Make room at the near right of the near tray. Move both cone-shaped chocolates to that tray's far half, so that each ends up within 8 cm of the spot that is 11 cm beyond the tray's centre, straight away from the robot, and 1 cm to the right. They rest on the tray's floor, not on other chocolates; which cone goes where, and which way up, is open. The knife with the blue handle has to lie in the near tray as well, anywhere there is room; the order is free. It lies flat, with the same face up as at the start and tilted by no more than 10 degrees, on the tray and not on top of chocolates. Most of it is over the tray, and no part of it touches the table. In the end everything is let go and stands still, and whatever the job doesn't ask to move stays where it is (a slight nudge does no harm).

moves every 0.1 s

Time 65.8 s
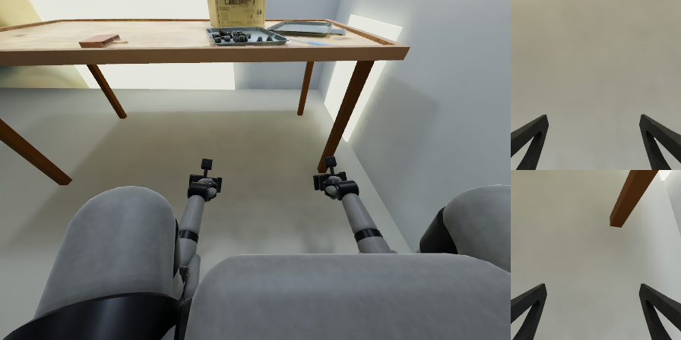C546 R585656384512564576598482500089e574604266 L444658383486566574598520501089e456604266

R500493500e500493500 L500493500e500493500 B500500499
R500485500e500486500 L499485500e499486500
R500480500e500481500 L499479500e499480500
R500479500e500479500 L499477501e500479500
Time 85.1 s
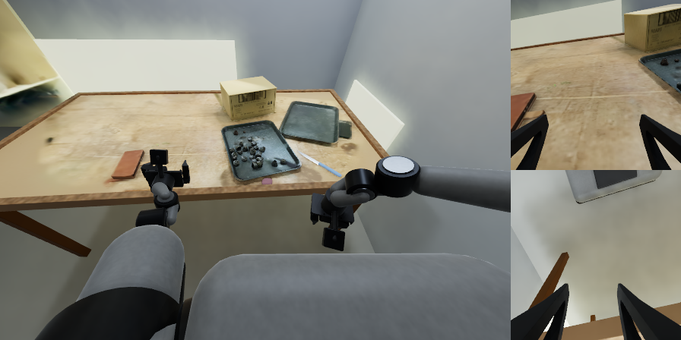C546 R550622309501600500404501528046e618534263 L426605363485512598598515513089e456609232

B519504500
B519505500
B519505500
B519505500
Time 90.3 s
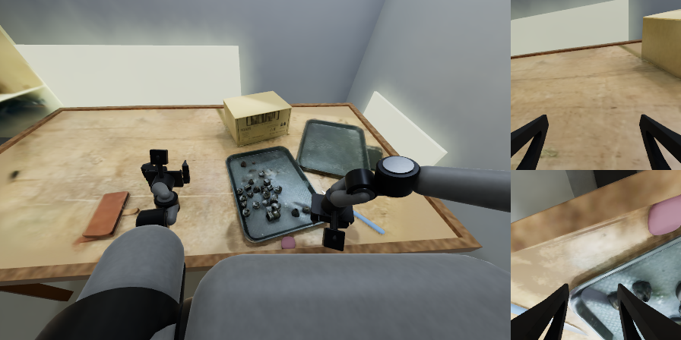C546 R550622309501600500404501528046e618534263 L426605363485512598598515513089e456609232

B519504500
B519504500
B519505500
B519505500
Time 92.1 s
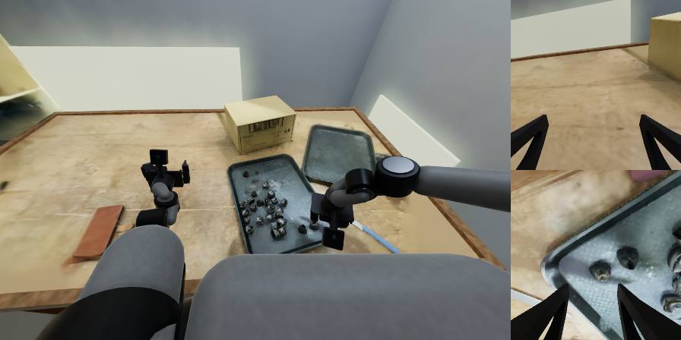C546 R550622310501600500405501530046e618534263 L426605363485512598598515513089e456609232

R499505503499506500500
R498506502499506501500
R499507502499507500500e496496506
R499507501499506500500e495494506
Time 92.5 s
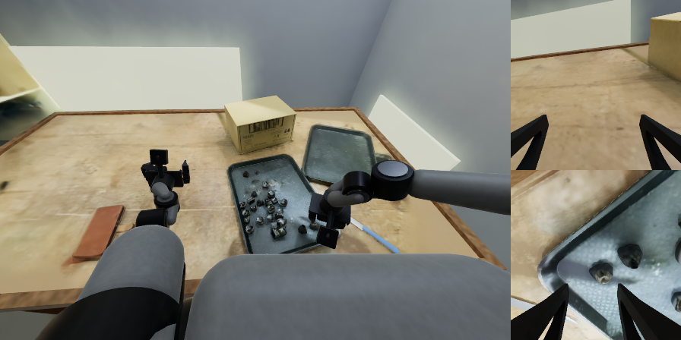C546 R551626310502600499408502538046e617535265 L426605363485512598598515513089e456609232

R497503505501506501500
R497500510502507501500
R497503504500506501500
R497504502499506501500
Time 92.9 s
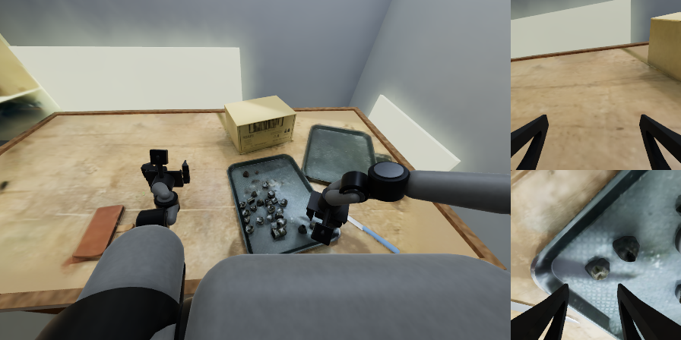C546 R550626313501600501411501546046e617535266 L426605363485512598598515513089e456609232

R498507502499507501500e496499507
R497507501499506501500e495497507
R497504503500505500500
R497502507501505500500
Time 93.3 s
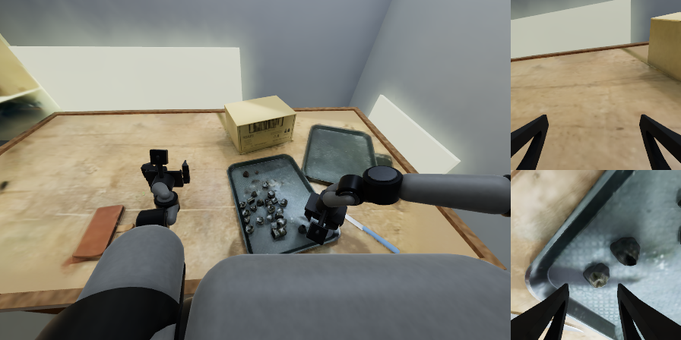C546 R550629314501600500415501553046e616535268 L426605363485512598598515513089e456609232

R498504503500504501500
R499506500
R498508498
R498508499e496499506
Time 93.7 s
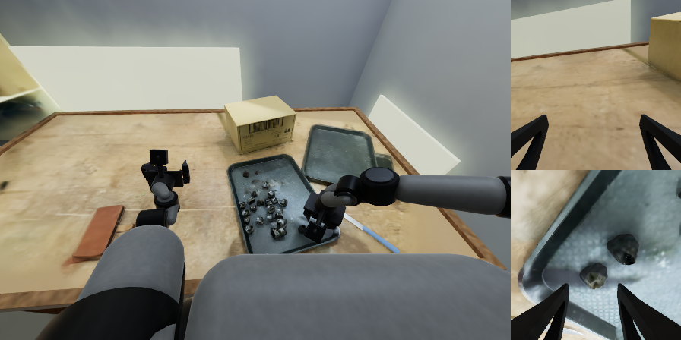C546 R550631314501600500416500555046e615536269 L426605363485512598598515513089e456609232

R499507499e496498506
R499505502
R498502504
R499503502
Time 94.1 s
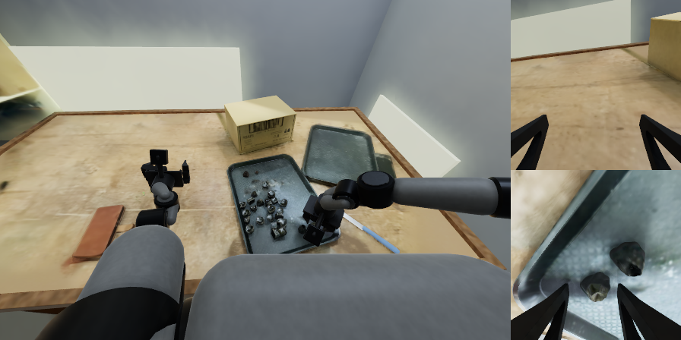C546 R550634314500600499416501555046e614537270 L426605363485512598598515513089e456609232

R499505500
R499506501
R499507500
R499507500
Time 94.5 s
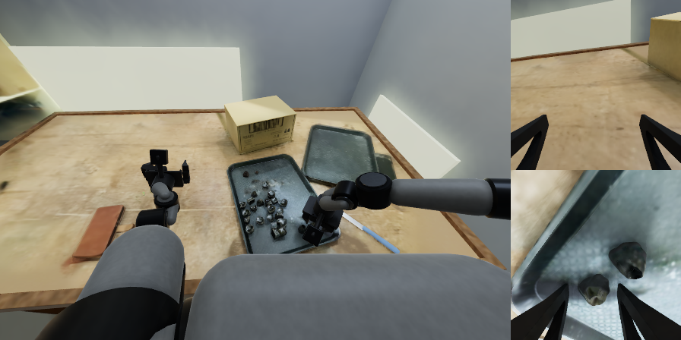C546 R549636314500600500416500555046e614538271 L426605363485512598598515513089e456609232

R499507500
R499507500
R499507500
R499508499
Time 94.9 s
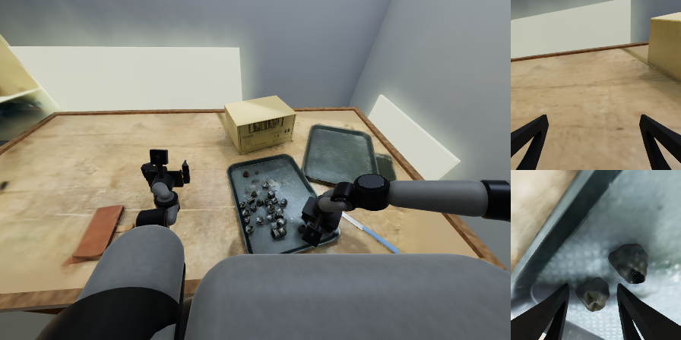C546 R549637315500600500416500555045e614539271 L426605363485512598598515513089e456609232

R500500500
R500500500
hold
hold
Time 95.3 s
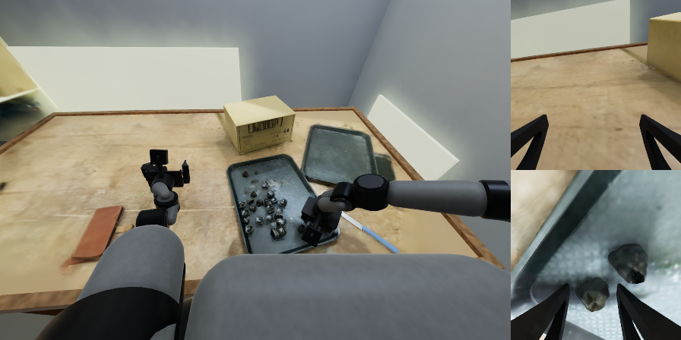C546 R549637315500600500416500555045e614539271 L426605363485512598598515513089e456609232

R501501499500500500463
R501501499500500500463
R500500499500500500477
R500500499500500500480
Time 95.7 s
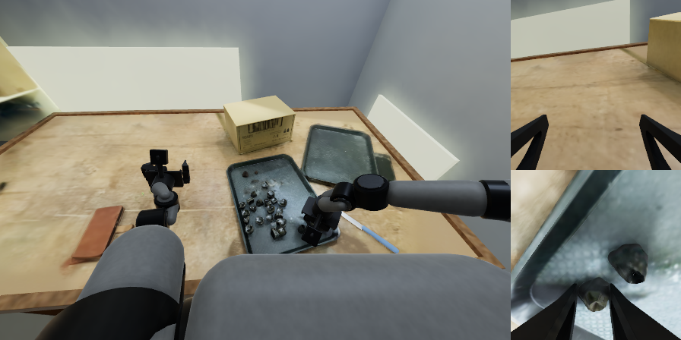C546 R549637315500600500416500555030e614538271 L426605363485512598598515513089e456609232

R500493500500500500480
R500485500500500500480
R502472500
R501461501
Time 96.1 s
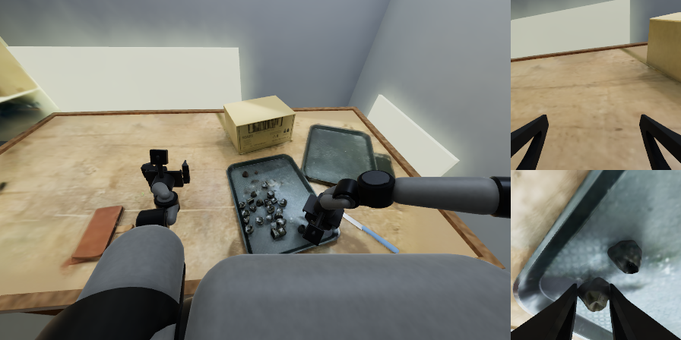C546 R549631314499600500416500555030e614536270 L426605363485512598598515513089e456609232

R502473502
R503489503
R501498499
R501498499
R501498499
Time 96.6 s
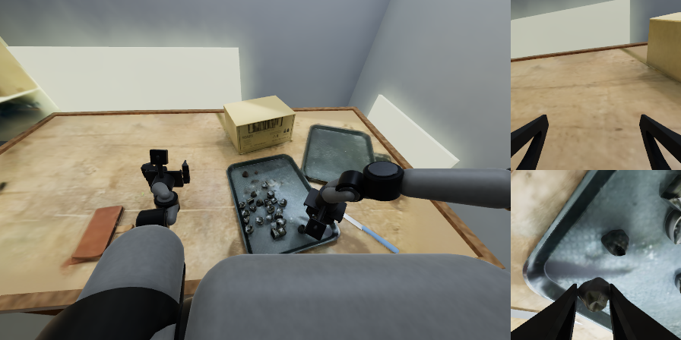C546 R548626315499600501416499555030e615532269 L426605363485512598598515513089e456609232

R501498499
hold
hold
hold
R493499513
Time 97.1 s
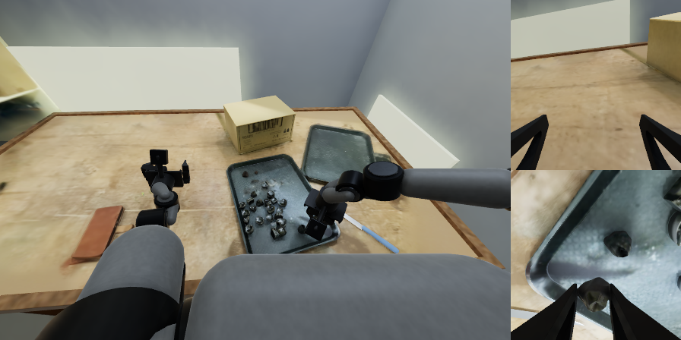C546 R549626315500600500416500555030e614533270 L426605363485512598598515513089e456609232

R485499526
R478498535
R482499519
R483501519499500501490
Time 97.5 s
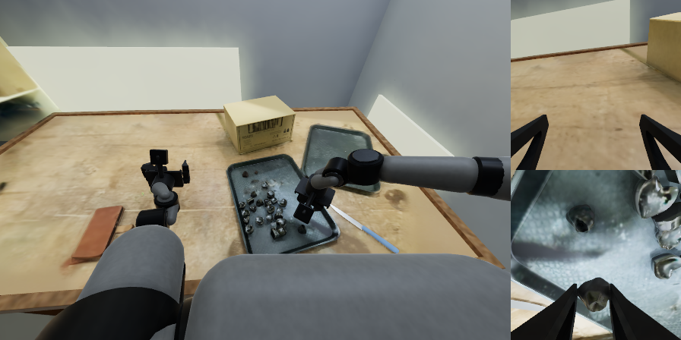C546 R544626325501600501416500555030e611537277 L426605363485512598598515513089e456609232

R482501525
R477500533
R481499518
R482501518
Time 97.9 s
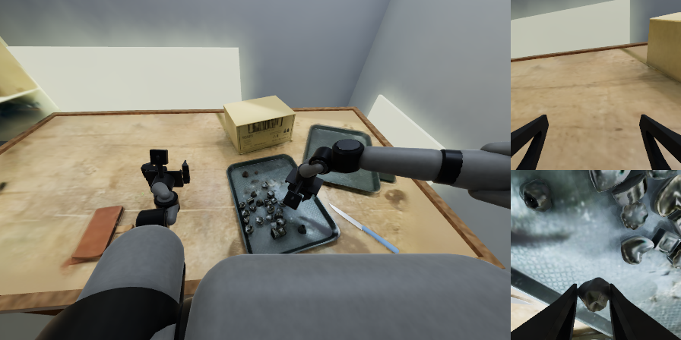C546 R538626336501600500417501555030e606543284 L426605363485512598598515513089e456609232

R482501525499501500490
R477500533
R480499519
R481500517
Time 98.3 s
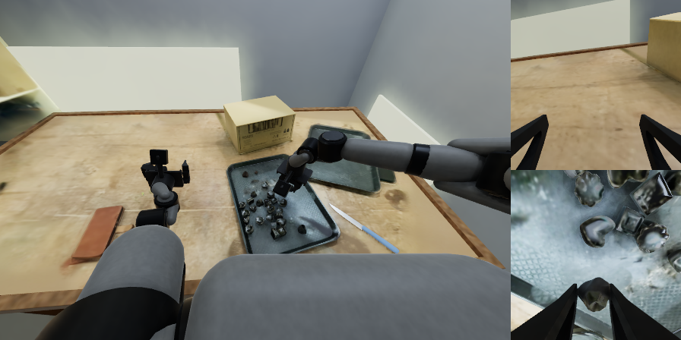C546 R532626346501600500417501556030e599547291 L426605363485512598598515513089e456609232

R481501524
R477499533
R482499519
R482500518500500500490
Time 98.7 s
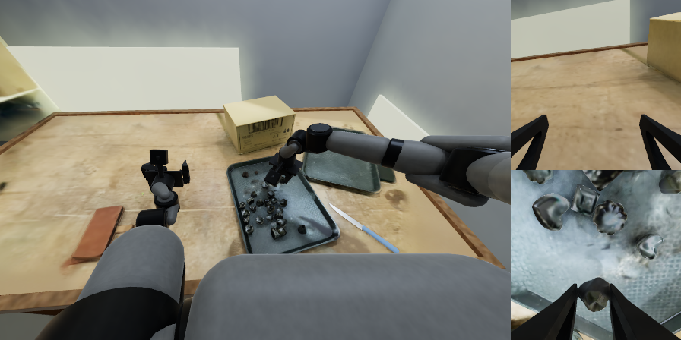C546 R526626355501600499418501557030e591551297 L426605363485512598598515513089e456609232

R481500525e473501517
R476499533e465501520
R481495523
R481500520
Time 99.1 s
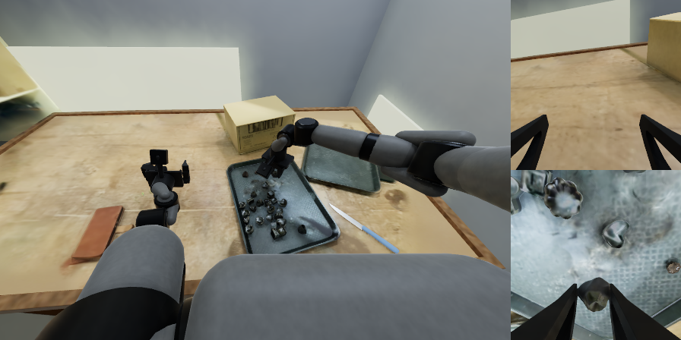C546 R521627364502600498418503557030e581552302 L426605363485512598598515513089e456609232

R485507521
R486509521501501500490
R484508513
R489510507
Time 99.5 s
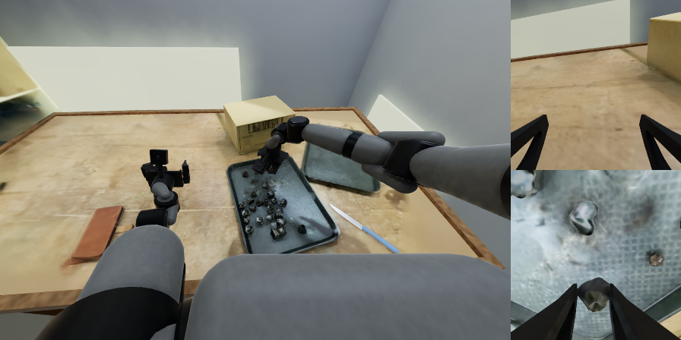C546 R517630371503600498418503558030e573554305 L426605363485512598598515513089e456609232

R493510503e490499502
R496511502e493499502
R497509501
R494505502
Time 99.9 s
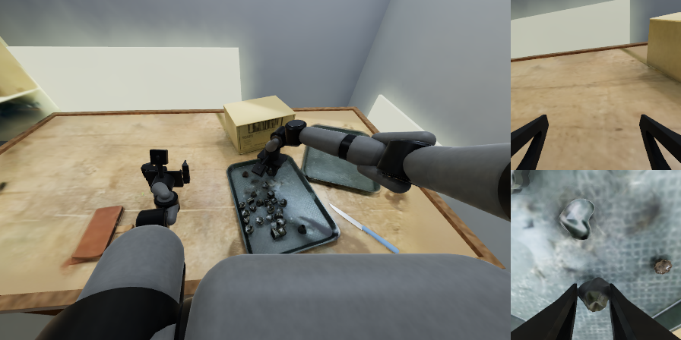C546 R517634372503600498419503558030e571554306 L426605363485512598598515513089e456609232

R494506502
R496508502
R497508501
R496504502501500501519
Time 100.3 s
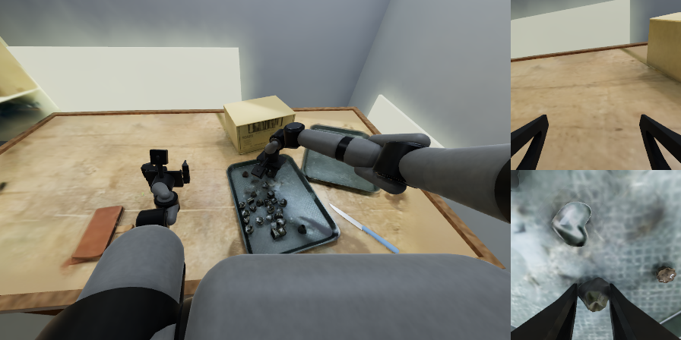C546 R517637372503600498418504558030e570555306 L426605363485512598598515513089e456609232

R496500502502500501519
R496499502502500501516
R498500502
R497500502
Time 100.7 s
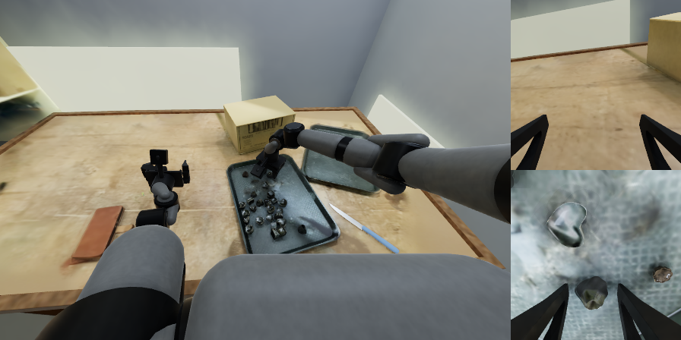C546 R516636372502600499418503558046e569555306 L426605363485512598598515513089e456609232

hold
hold
hold
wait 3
R501479498
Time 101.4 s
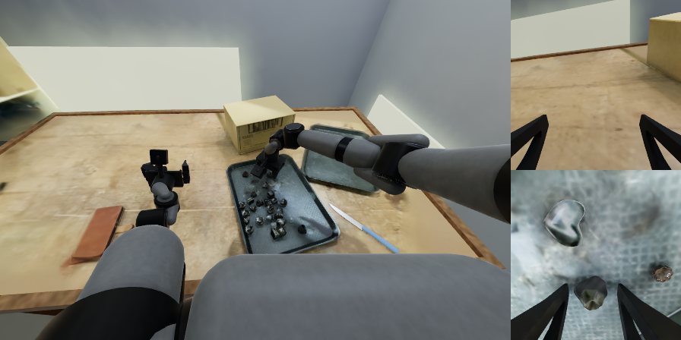C546 R516636372502600499419502558046e571555306 L426605363485512598598515513089e456609232

R502457495
R509463484500494500500
R518482475500489499500
R520500470498489498500
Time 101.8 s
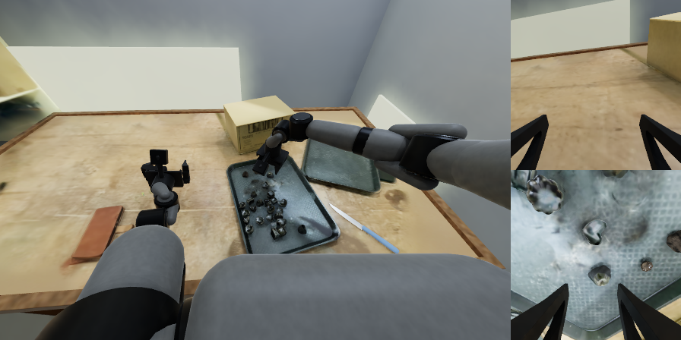C546 R517625365501600500413501549046e580549303 L426605363485512598598515513089e456609232

R518503469498490499500
R516500469500490500500
R515500467500488500500
R517500468500489500500
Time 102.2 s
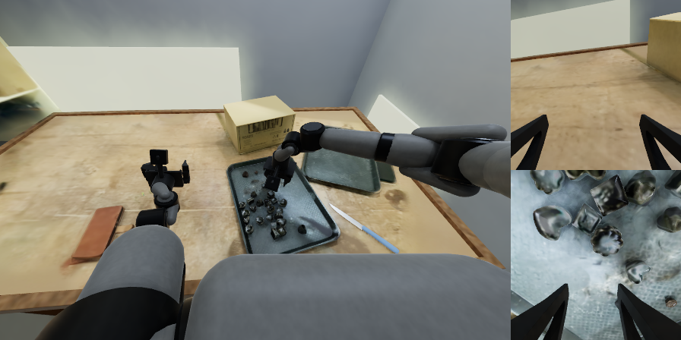C546 R522627351501600499406501535046e589547298 L426605363485512598598515513089e456609232

R518499469500489500500
R517499469500488499500
R517500470501489499505
R517499470501489499505
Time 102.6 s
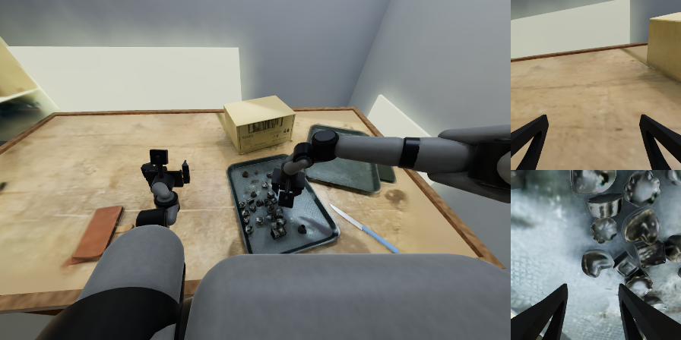C546 R528628338501600499402501520049e597543293 L426605363485512598598515513089e456609232

R518500470500489499500
R517500470500488499500
R516500469501488499500
R515500471501490499500
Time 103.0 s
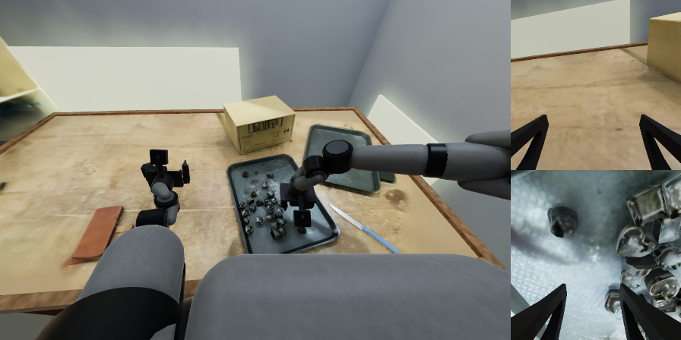C546 R533629324501600499400501503050e602539287 L426605363485512598598515513089e456609232

R512498483500494499500
R510498488500495499500
R508498487501494500500
R508499484500494500500
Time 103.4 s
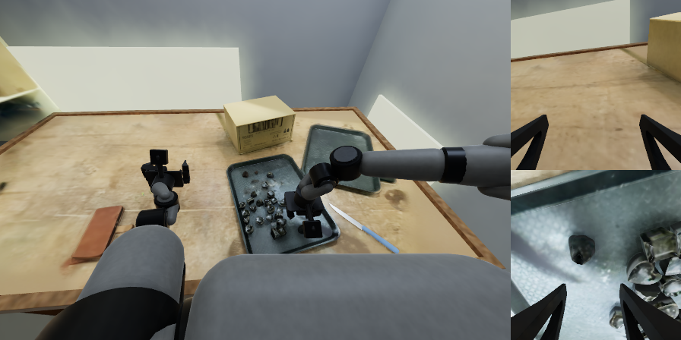C546 R536629318501600499400501495050e605536284 L426605363485512598598515513089e456609232

R508499488500495499500
R507499493501496499500
R505498493500497500500
R506499493500497500500
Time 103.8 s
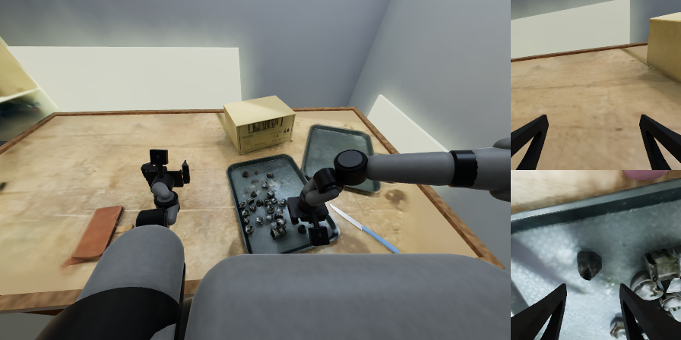C546 R537629314501600500400501490050e607535282 L426605363485512598598515513089e456609232

R505499494
R505499493500497499500
R504498494
R504498497
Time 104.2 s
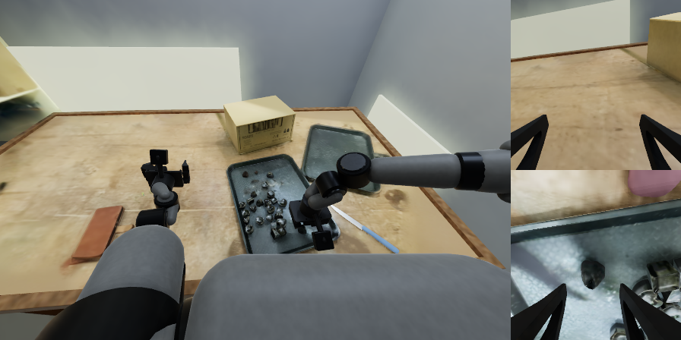C546 R538630312501600499401501488050e607535281 L426605363485512598598515513089e456609232

R503498500
R502498501
R502498501
R502498501
R502498501
R502499500
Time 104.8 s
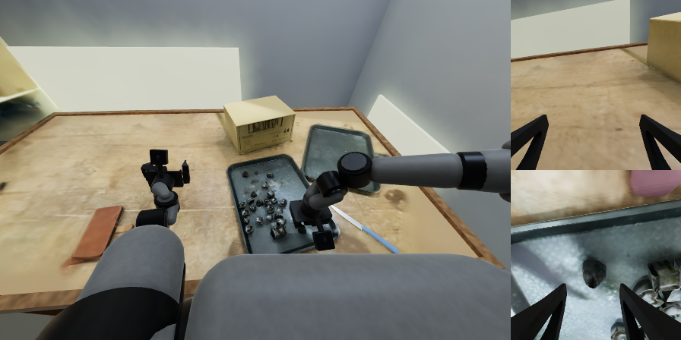C546 R539629312501600500401501488050e607534280 L426605363485512598598515513089e456609232

hold
hold
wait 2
R499502500
R499505500
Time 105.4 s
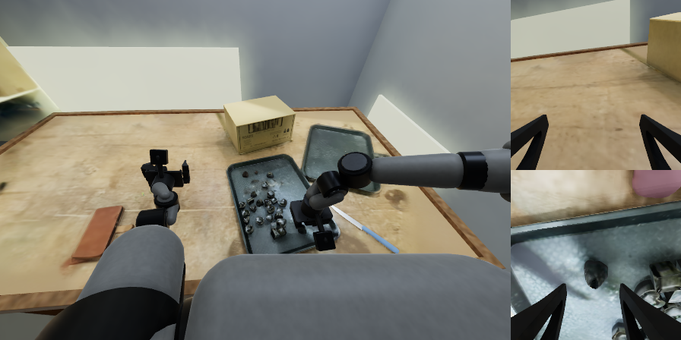C546 R539629312502600500401502487050e608534280 L426605363485512598598515513089e456609232

R499507499
R498508498
R498509497
R498508498
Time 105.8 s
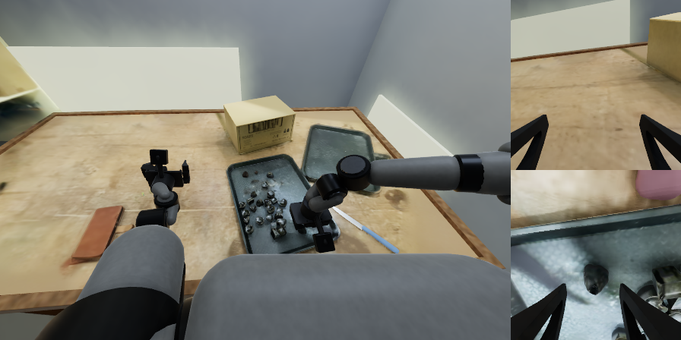C546 R539631312502600500401502486050e607535281 L426605363485512598598515513089e456609232

R498508499
R498510499
R498509498
R498509498
